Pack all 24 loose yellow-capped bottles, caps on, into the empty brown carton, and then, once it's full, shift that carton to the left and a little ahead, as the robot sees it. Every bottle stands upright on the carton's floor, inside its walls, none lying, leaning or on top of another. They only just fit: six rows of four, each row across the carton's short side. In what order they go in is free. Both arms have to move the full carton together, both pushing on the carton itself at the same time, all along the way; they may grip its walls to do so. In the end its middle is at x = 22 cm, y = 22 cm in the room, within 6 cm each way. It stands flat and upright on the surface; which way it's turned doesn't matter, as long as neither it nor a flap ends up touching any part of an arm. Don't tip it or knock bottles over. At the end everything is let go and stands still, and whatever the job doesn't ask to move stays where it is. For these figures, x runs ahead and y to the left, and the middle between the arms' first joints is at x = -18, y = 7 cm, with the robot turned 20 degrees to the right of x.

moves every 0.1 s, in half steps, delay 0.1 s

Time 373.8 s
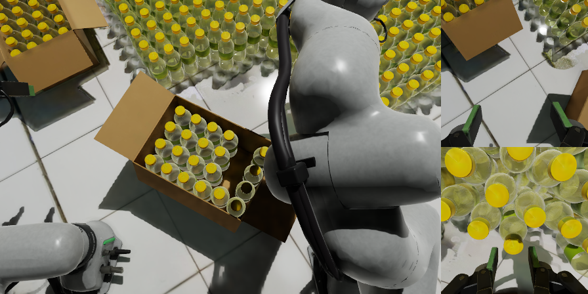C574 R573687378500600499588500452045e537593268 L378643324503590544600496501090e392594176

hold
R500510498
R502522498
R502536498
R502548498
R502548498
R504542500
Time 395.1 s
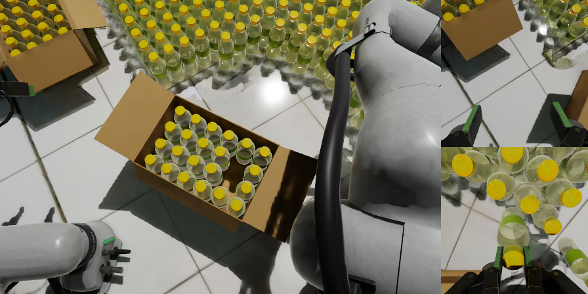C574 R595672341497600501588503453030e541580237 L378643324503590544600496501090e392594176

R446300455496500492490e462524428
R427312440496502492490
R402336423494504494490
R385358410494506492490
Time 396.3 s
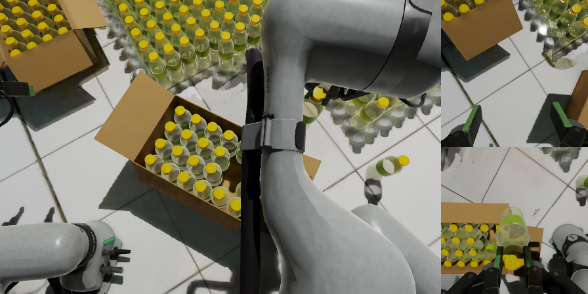C574 R538631307499600499590501456030e529600197 L378643324503590544600496501090e392594176

R352492390500510496490
R352492392500510494490e503558436
R359494400500510494490e507550446
R365500405500510494490
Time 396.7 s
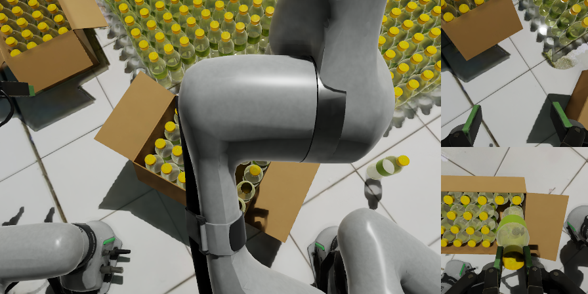C574 R514632291499600500590501456030e530609185 L378643324503590544600496501090e392594176

R394520422498510496490
R419542440498510496490
R458556464498510496490
R485562479498510496490
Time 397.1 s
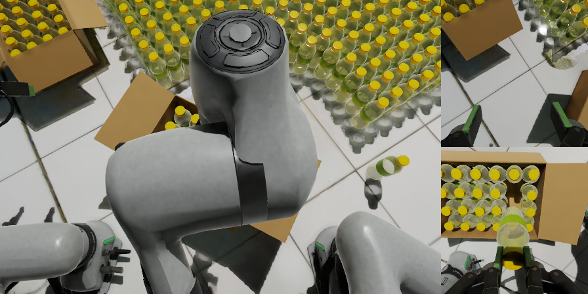C574 R499637282499600501590501456030e531614180 L378643324503590544600496501090e392594176

R505552490498510496490
R510540497500510498490
R508520500502508500490
R504506500502506500490
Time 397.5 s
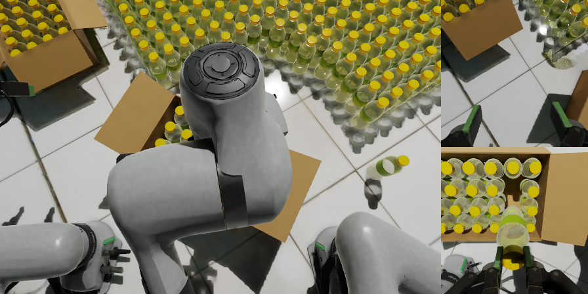C574 R498646280500600499589499455030e530619178 L378643324503590544600496501090e392594176

hold
R502494498
R502494498
R502494498
R502494498
R502494498
R502494498
R502494498
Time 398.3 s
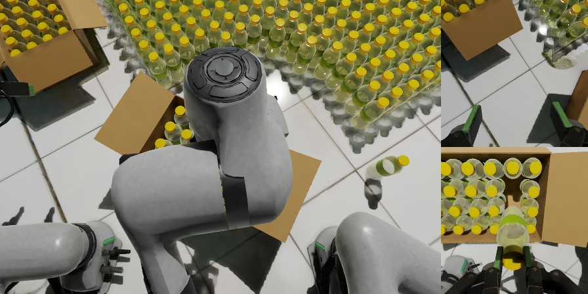C574 R498646280500600499589499454030e530620177 L378643324503590544600496501090e392594176

R502494498
R502494500
R502496500
hold
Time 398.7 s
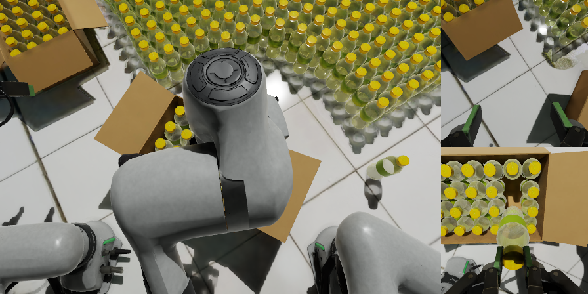C574 R498646280500600500588500453030e530621177 L378643324503590544600496501090e392594176

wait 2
R502516498
R502534498
R502564498
R498590498
R498608500e518534469
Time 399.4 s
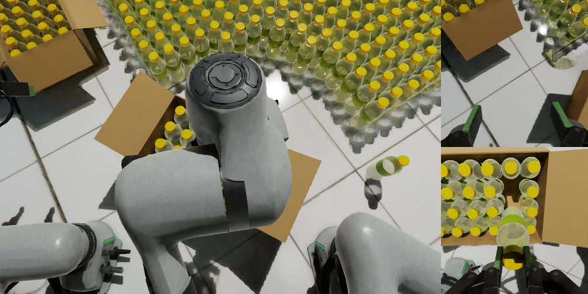C574 R498649280500600499588499452030e530622176 L378643324503590544600496501090e392594176

R500614502e522532465
R502616502
R502612500
R504612500
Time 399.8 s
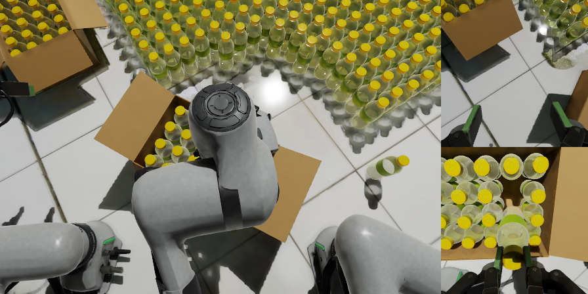C574 R498665280501600499588498453030e532626172 L378643324503590544600496501090e392594176

R504612498e525514475
R502606500e527506477
R500600496
R498584492
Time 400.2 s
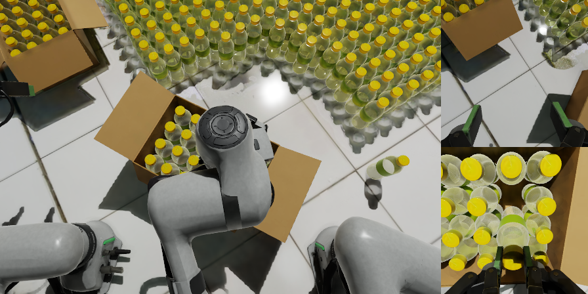C574 R499681281502600501588499453030e534630169 L378643324503590544600496501090e392594176

R498570494
R498554496e514482495
R498544496e514478497
R496538494
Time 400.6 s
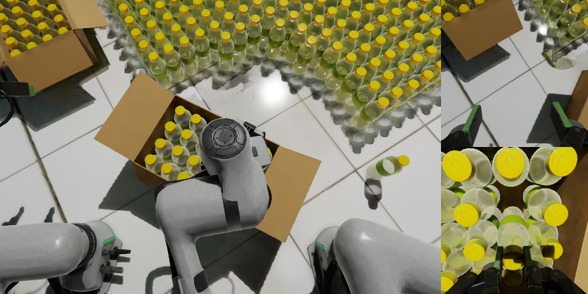C574 R499691281502600501588499453030e536632168 L378643324503590544600496501090e392594176

R496534492
R496526492
R496520492
R496514492
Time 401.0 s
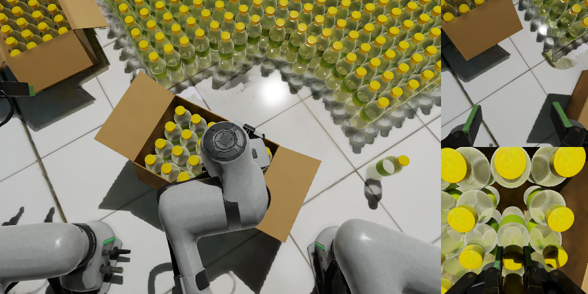C574 R499693281502600501588499453030e536631167 L378643324503590544600496501090e392594176

R496512492
R496512492
R496512492
R496512492
R496510492
R498508494
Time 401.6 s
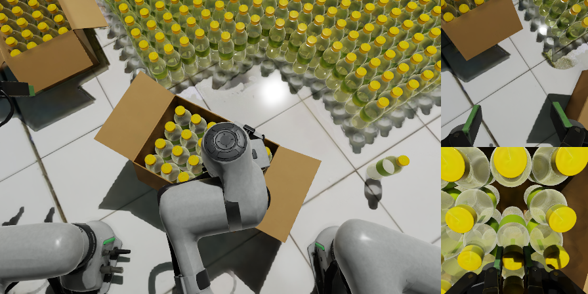C574 R499694281501600501588499453030e537630167 L378643324503590544600496501090e392594176

R498506494
R498506494
R500504494498500500515
R500504494498500500515
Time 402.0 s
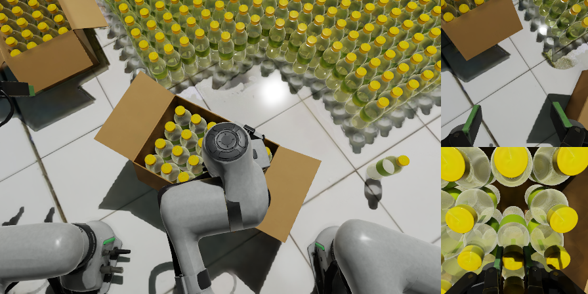C574 R498694281501600501588500453030e537629167 L378643324503590544600496501090e392594176

R500486494498500500515
R500468496498502500509
R502426498
R506390498
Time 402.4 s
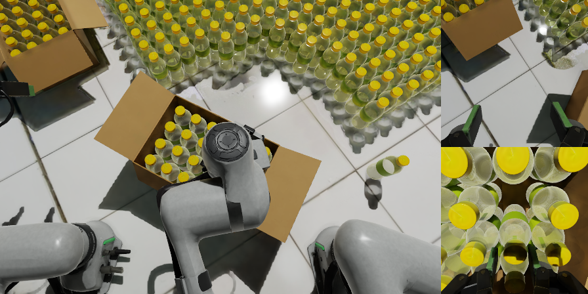C574 R498691281499600501588502452045e538627167 L378643324503590544600496501090e392594176

R510354495e507442518
R514332493494500496500e507430524
R564360497494500494500
R612396504492500494500
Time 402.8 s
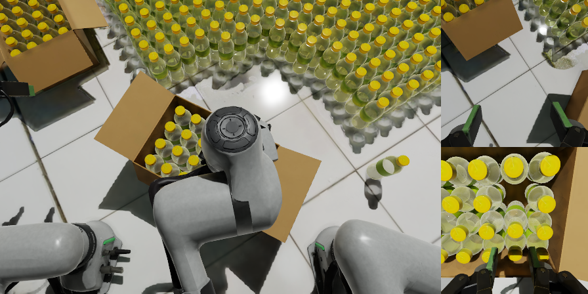C574 R500669281498600503588503452045e540622168 L378643324503590544600496501090e392594176

R656446508492500494500
R680480508492496494500
R692498504494496496500
R694504502496494496500e515500491
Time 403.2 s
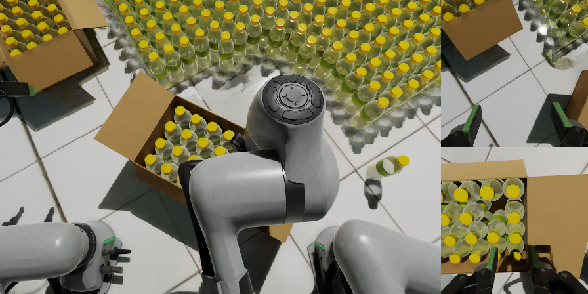C574 R523662284499600501587501450045e543616169 L378643324503590544600496501090e392594176

R694502504498494496500e506500496
R694498508500494496500
R692498512502494496500
R692496514502494496500
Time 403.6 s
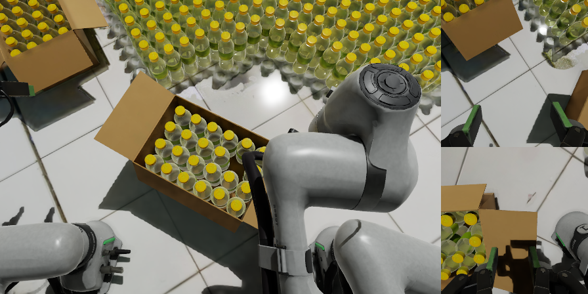C574 R547663286499600499587500450045e545613170 L378643324503590544600496501090e392594176

R692496514
R692496514
R692498514
R692502514
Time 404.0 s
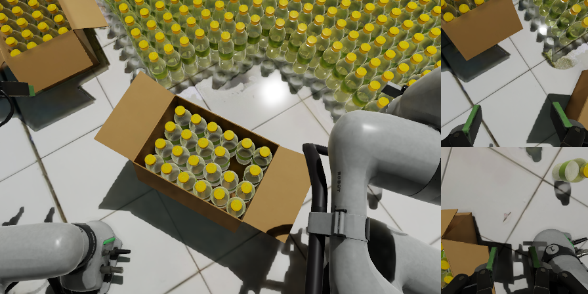C574 R575663289500600501587500451045e542608175 L378643324503590544600496501090e392594176

R690510514
R688516512e516392607
R668536511496496500500e532394606
R650550508496494502500
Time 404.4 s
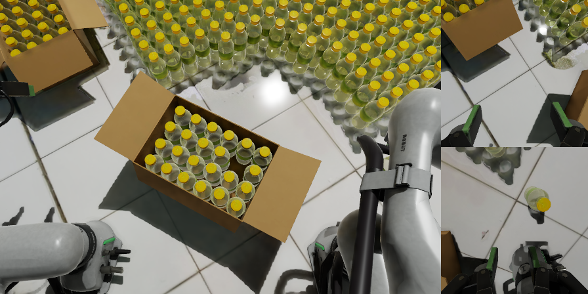C574 R606667292501600502587500450045e541594189 L378643324503590544600496501090e392594176

R602570505496494502500
R564582499496494500500
R534578494496494498500
R523566491498494496500
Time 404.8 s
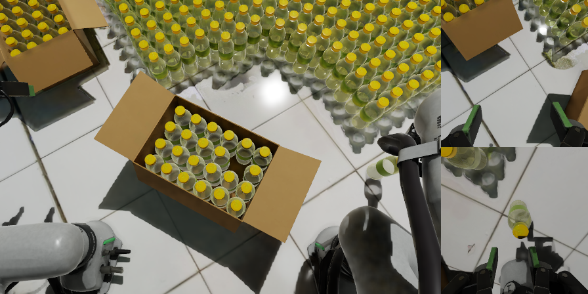C574 R616679293498600500586502450045e547584200 L378643324503590544600496501090e392594176

R516544493500492494500
R512526495500492494500
R510508497502492494500
R510496499502494494500
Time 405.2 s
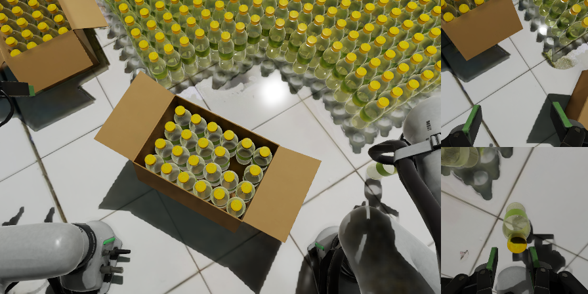C574 R617688292498600499587501450045e551580204 L378643324503590544600496501090e392594176

R510488501502494496500
R508486500502494496500
R508486500502494496500
R508486500502494496500
R508484500502494496500
R508484500502494496500
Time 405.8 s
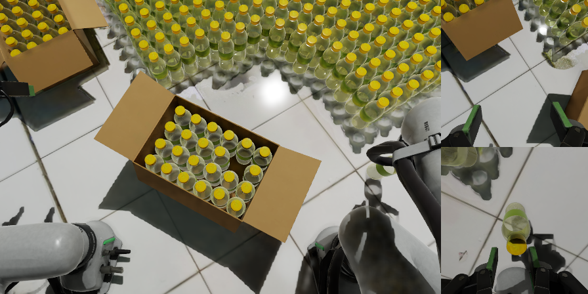C574 R617689292498600498587501450045e551580204 L378643324503590544600496501090e392594176

R508484500502494496500
R508484500502496496500
R508484500502496496500
R508484500502496496500
R508484500502496496500
R508484500502496496500
R508484500502496496500
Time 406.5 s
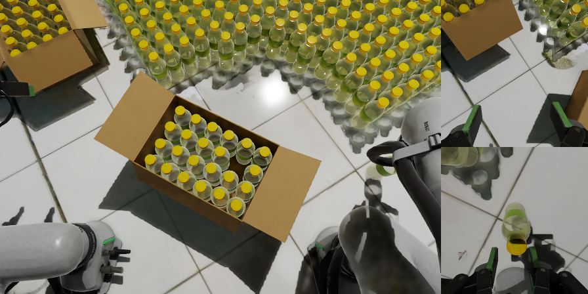C574 R618689292498600499587501451045e551580204 L378643324503590544600496501090e392594176

R508486500
R508488498
R506494496
R504496496
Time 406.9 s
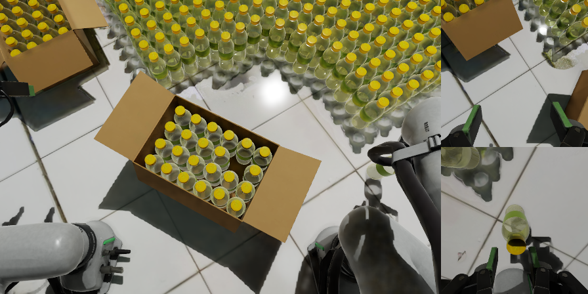C574 R618687293500600500588500452045e550581203 L378643324503590544600496501090e392594176

R504498494
R504498494
R504498494
R504498494
R504498494
R504498494
R502498496
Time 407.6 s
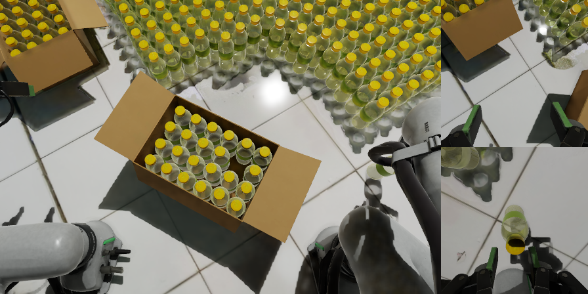C574 R618687293500600500588500452045e550581203 L378643324503590544600496501090e392594176

hold
R498510498
R498522496
R500538496
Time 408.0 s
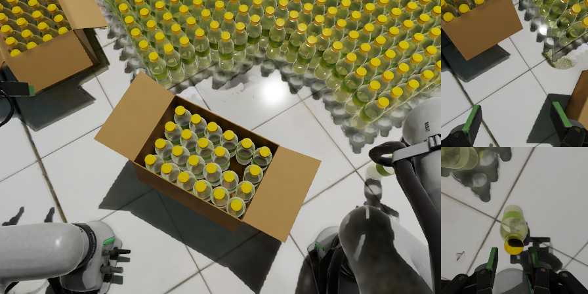C574 R619687292500600500588499452045e550581204 L378643324503590544600496501090e392594176

R500550496
R502550498
R500544500
R500532502
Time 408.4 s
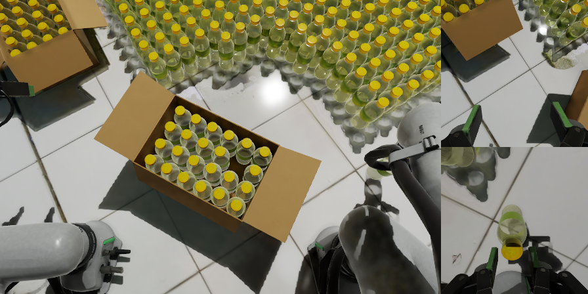C574 R619692291501600499588499453045e551580205 L378643324503590544600496501090e392594176

R500522504
R498516504
R498512504
R498510504
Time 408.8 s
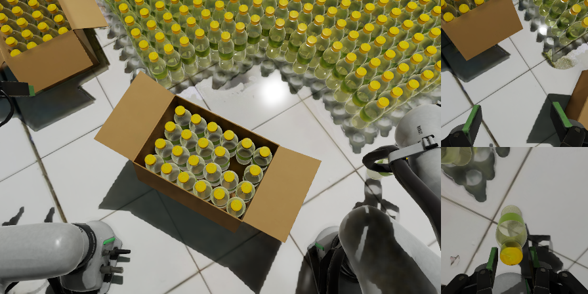C574 R619694291500600498588499453045e552579207 L378643324503590544600496501090e392594176

R498510504
R498510504
R498510504
R498510504
R498510504
R498508504
R498506502
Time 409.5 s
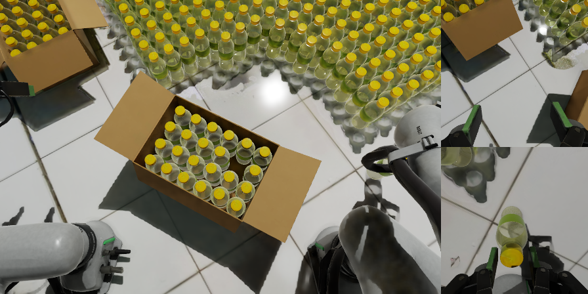C574 R619695292500600499588499452045e552579207 L378643324503590544600496501090e392594176

R498504502
hold
hold
hold
R498500502502500500460
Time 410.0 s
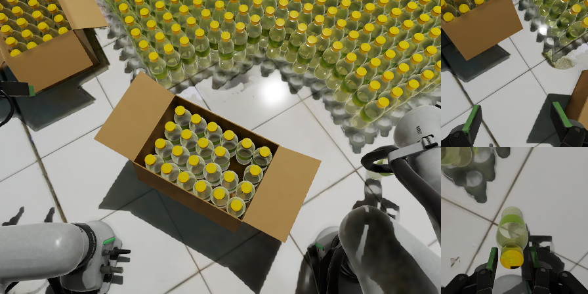C574 R619695292500600499588500452045e552578207 L378643324503590544600496501090e392594176

R498500502500500500460
R498498500500500500460
R498498500500500500467
R498482500500500500470
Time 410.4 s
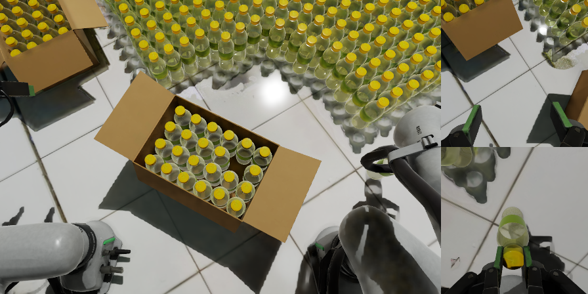C574 R619695292500600500588500452030e552578207 L378643324503590544600496501090e392594176

R498464500500500500470
R498426500500500500470
R498390500
R500342500
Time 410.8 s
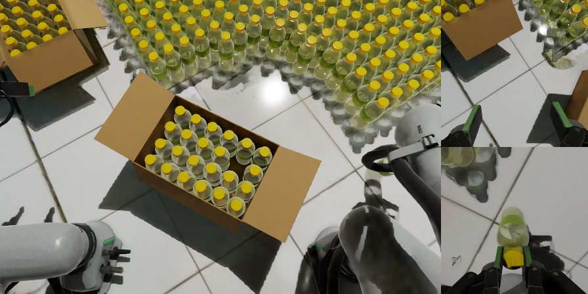C574 R618691292499600499588500452030e550580205 L378643324503590544600496501090e392594176

R504310498
R496292492
R487284487
R463290484
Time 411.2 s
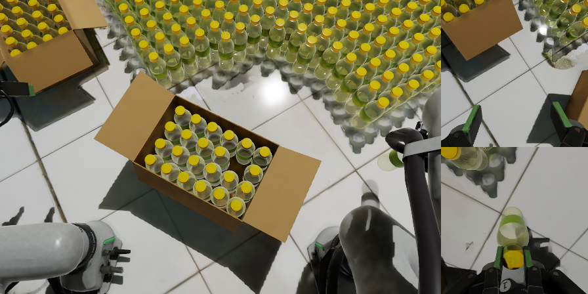C574 R617666294499600501589501454030e545585199 L378643324503590544600496501090e392594176

R445298483
R415318483496506496490
R389334484496506496490
R356364488496506498490e498530456
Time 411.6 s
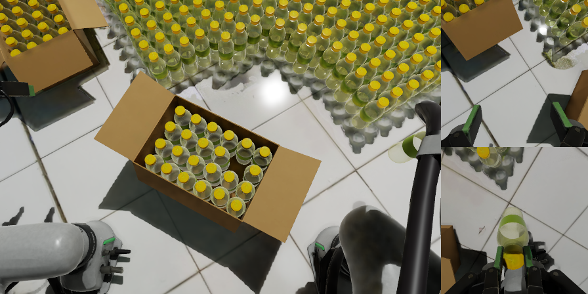C574 R607641293500600501589501455030e542590195 L378643324503590544600496501090e392594176

R336386489498506498490e500530454
R322414488498506498490
R317436484498508498490
R315456482498508498490
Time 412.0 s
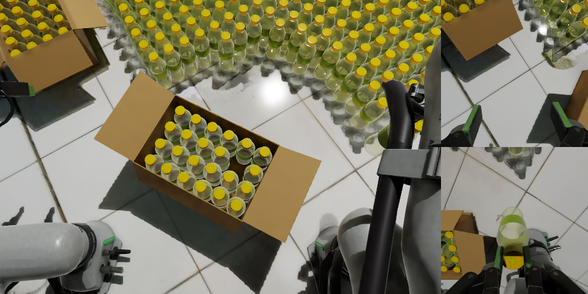C574 R581629294500600501590501456030e540595189 L378643324503590544600496501090e392594176

R317468482498508498490
R317474482498508498490
R319476480498508498490
R319476480498508498490e501510488
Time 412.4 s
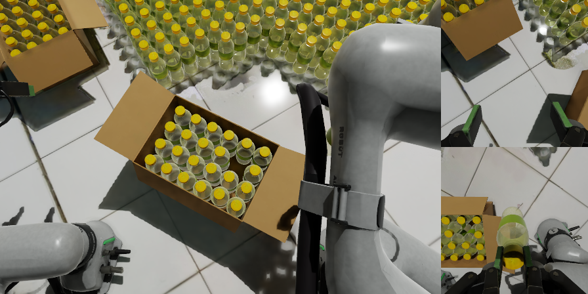C574 R556628294500600501590501456030e538600186 L378643324503590544600496501090e392594176

R319474480498508498490e502502496
R317474480498508498490
R317476480496508500490
R335494483496508500490
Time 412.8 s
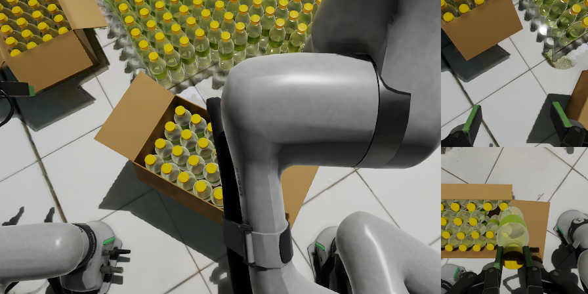C574 R527628294500600502590501456030e537602184 L378643324503590544600496501090e392594176

R353510484494508500490
R404538489494508500490
R448558493496508500490
R482560499498510500490
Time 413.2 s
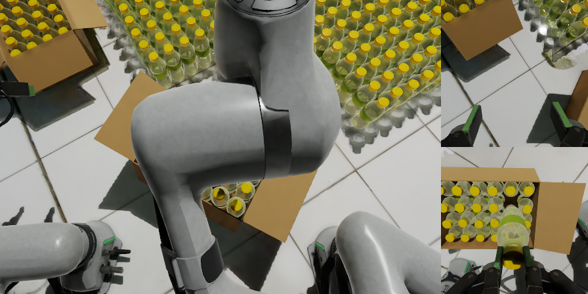C574 R505636292501600499590499456030e534604185 L378643324503590544600496501090e392594176

R500558500500510500490e505514480
R504542498504510500490e507514478
R502528494504508500490
R501508490504506500490
